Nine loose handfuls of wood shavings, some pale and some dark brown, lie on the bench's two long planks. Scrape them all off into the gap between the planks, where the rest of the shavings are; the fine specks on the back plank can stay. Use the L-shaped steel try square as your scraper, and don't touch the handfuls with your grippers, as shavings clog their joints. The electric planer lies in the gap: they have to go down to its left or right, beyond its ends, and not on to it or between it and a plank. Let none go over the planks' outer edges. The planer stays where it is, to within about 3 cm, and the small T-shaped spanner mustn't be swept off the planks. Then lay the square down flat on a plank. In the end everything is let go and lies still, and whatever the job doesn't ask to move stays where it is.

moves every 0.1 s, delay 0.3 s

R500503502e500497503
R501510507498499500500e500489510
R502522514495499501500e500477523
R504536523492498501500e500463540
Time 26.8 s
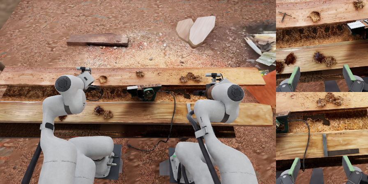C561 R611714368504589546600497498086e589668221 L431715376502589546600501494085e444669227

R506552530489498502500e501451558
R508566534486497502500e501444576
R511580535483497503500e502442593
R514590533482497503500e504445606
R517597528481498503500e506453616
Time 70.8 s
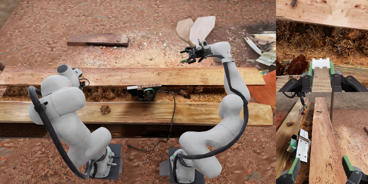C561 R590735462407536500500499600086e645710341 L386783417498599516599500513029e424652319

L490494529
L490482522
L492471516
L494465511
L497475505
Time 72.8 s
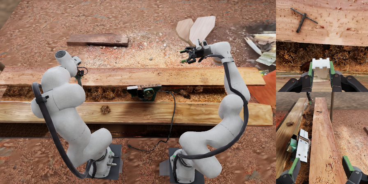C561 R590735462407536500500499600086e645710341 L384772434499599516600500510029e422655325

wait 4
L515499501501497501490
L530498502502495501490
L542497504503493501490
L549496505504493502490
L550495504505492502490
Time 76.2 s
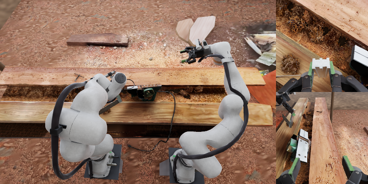C561 R590735462407536500500499600086e645710341 L464770400476592530580502559029e452643291

L516517483503497500490e501500503
L508524498
L504528508
L500525521500500496490
L497521529499501495490
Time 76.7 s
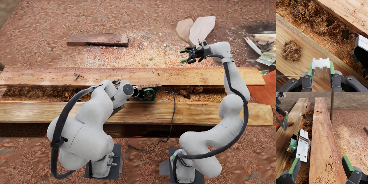C561 R590735462407536500500499600086e645710341 L468774388470589533577503564029e455643285

L494513537499501494490
L493507543500501494490
L489504548500501494490
L486503551500501495490
L484504552500502495490
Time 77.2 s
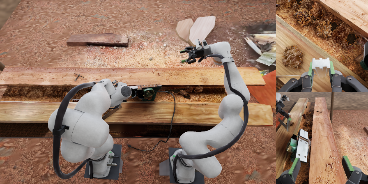C561 R590735462407536500500499600086e645710341 L461780393468589533576503564029e453643294

L489505551499509495490
L493505550499516495490
L497505552499520495490
L498505553499521496490
L494505556499516496490
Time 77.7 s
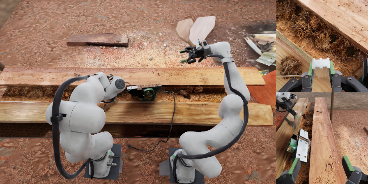C561 R590735462407536500500499600086e645710341 L453780407471589534579502562029e447645305

L490505559500510496490
L487506560500506496490
L486501560500505496490
L487498556500504497490
L492498545500503497490
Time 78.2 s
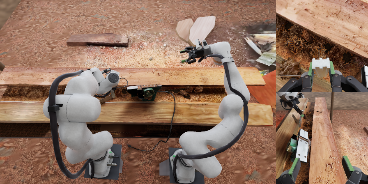C561 R590735462407536500500499600086e645710341 L448779421477590537587502550029e441647314

L495479535499502498490
L498460528499502498490
L501462522
L501469515
L502482509
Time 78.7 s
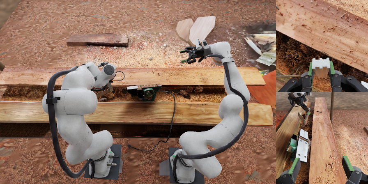C561 R590735462407536500500499600086e645710341 L443775434479590537588501548029e437649320

L503492506
L503497506
L503498506
L503498506
L502498506
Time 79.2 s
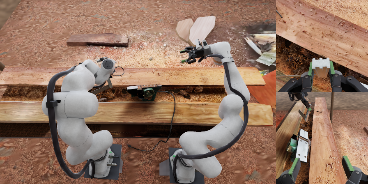C561 R590735462407536500500499600086e645710341 L443768437479590538588501547029e439648317

L502498506
L501499505
L501501504
L501502502
L501503502
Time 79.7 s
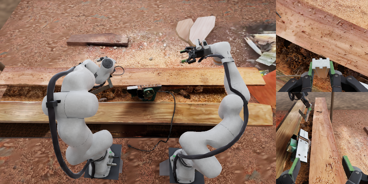C561 R590735462407536500500499600086e645710341 L443767437480590538589500546029e439648317

L501503501
L501502501
hold
hold
hold
